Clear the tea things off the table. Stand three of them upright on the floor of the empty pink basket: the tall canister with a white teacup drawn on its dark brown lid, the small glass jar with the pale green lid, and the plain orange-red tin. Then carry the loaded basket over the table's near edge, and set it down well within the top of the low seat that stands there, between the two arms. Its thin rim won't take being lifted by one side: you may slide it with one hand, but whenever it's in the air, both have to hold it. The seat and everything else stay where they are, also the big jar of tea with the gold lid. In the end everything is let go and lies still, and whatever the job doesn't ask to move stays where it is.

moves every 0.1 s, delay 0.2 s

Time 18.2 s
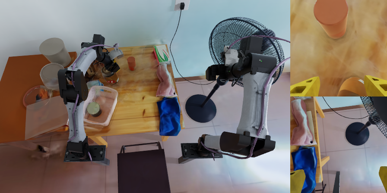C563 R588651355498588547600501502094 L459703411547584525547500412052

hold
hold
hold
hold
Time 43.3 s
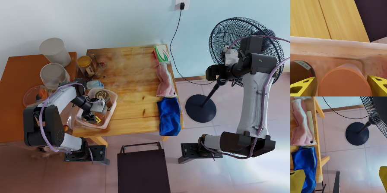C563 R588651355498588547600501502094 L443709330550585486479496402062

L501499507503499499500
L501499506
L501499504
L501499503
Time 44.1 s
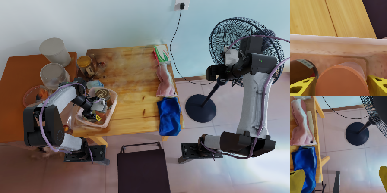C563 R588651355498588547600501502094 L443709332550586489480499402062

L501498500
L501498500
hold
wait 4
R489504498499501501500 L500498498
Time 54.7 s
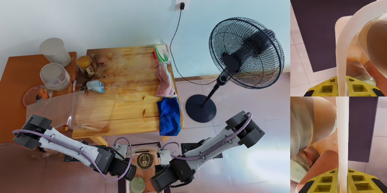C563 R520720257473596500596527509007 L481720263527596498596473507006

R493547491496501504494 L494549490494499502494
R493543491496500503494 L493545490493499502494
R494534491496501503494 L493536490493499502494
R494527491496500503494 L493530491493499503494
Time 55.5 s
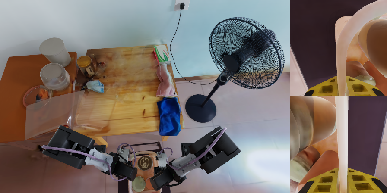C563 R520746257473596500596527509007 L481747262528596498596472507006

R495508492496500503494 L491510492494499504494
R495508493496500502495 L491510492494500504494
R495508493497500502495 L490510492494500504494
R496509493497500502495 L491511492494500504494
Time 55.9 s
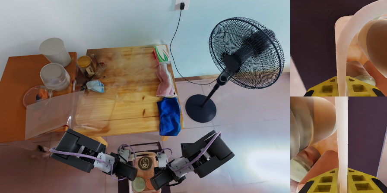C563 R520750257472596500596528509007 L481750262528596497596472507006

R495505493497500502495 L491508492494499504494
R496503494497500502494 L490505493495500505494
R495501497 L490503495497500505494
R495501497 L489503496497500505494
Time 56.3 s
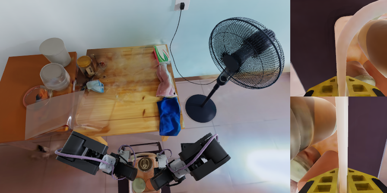C563 R520752256472596498596528508007 L481752261528596495596472508006

R495501497 L489503496497500505494
R495501497 L488503497497500505494
R495500498 L489503497498500505494
R496500498 L491502498498500504494
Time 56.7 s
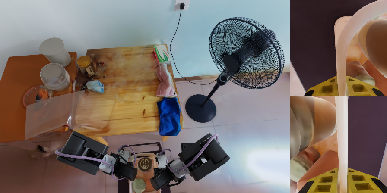C563 R520752256471596498595529508007 L481752261528596494596472508006

R497500498 L491502498498500504494
R497500499 L491502498498500504494
R498500499 L491502498498500504494
R498500498 L492502498499500504494
R498500498 L492502498499500504494
R498500498 L492502498499500504494
R498500499 L492502498499500504494
R498500499 L492502498499500504494
R498500499 L493502499499500504494
R499500499 L493502499499500503494
L494501500
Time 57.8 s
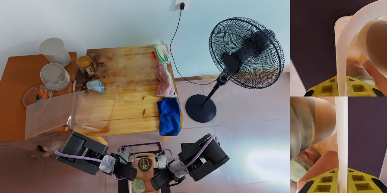C563 R519752256471596498595529508007 L480752261527596494596473509006

L494501500
L495501500
L496501500
L498501501
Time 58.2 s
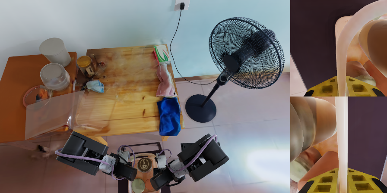C563 R519752255469595498595531508007 L479753260526596493596475510006

R503499501 L499500503
R503499501 L499500503
R503499501 L501500502
R503499501 L502500502
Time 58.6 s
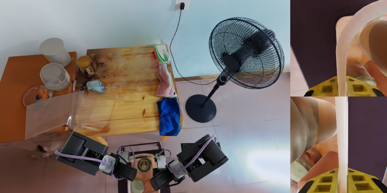C563 R518752255469595497595531508007 L479753260525596492597476510006

R503499501 L501500502
R503499501 L500500502
R503499501 L501500502
R503499501 L502500502
R503500501 L502500502
R503500500 L501500502
R502501500 L501500502
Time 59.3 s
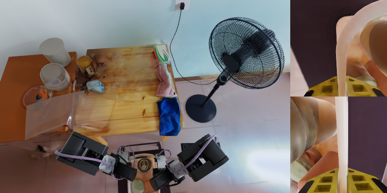C563 R518752255470595497595531508007 L479753260525596492596475510006

R502501501 L501500502
R502501501500501499524 L500500502501500500524
R503501501500501499524 L498500502501500500524
R504501500500500500519 L499500501501500499518
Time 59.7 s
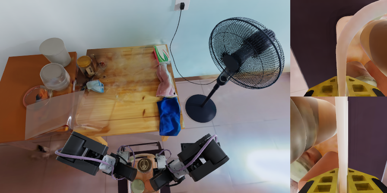C563 R519752255470595497595530508011 L479753260525597492597476510011

R497499497499499503500 L509497499500500496500
R498487497499499503500 L508484499500500495500
R499475497499499503500 L507472498500500495500
R501460497 L506456498500500495500
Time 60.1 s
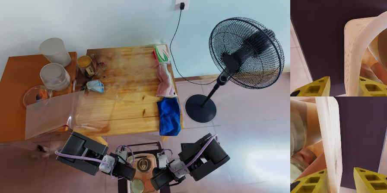C563 R521752256472596498596528506030 L475753261521598493598480509030

R502454497 L508448497500499495500
R502450498 L511443497500498494500
R500448497 L515439496500497493500
R498455496 L518446496499497492500
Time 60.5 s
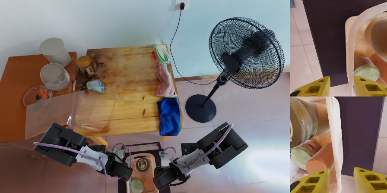C563 R523738256471596497596529506030 L470740261518598492598483506030

R498465496 L518455497499496492500
R497481497 L518471498500496493500
R494490496 L522480497499496492500
R489492493500498504500 L528483495498496489500
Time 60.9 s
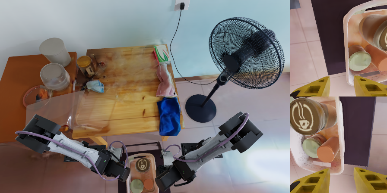C563 R525726257473596498596527506030 L468729261515599493599485505030

R484491490498498506500 L534483493497496486500
R481491488497498507500 L537483491496496485500
R482492489497498507500 L538483491496496484500
R486495492498498506500 L536484492496496485500
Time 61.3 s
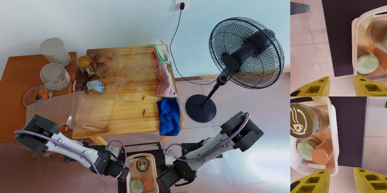C563 R526726257475597499597525506030 L466729262511599495599489505030

R492498496500499504500 L529488494497497487500
R495500498 L521492496498498490500
R497500500 L515495498499499493500
L510497499500499495500
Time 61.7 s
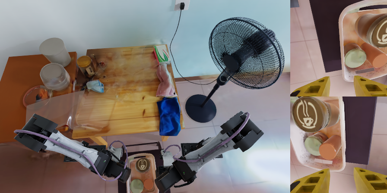C563 R523725255471596497595529507030 L472726260520598492598480507030

L506498499
L502499499
L500500499
hold
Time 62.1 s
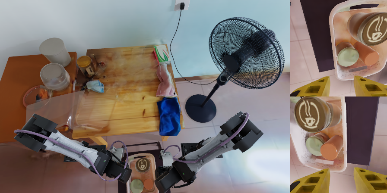C563 R523725255470595498595530507030 L475725260524597493597476509030

hold
hold
hold
hold
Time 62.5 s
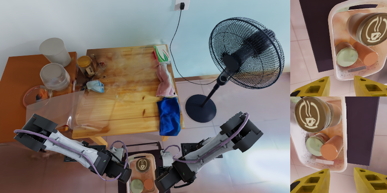C563 R523725255470595498595530507030 L475725260525597493597476509030

hold
hold
hold
hold
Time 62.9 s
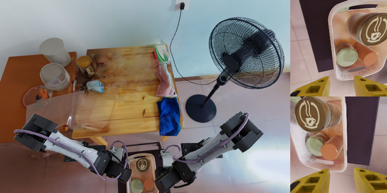C563 R523725255470595498595530507030 L475725260525597493597476509030

hold
hold
hold
hold
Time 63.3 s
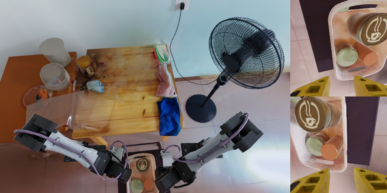C563 R523725255470595498595530507030 L475725260525597493597476509030

done
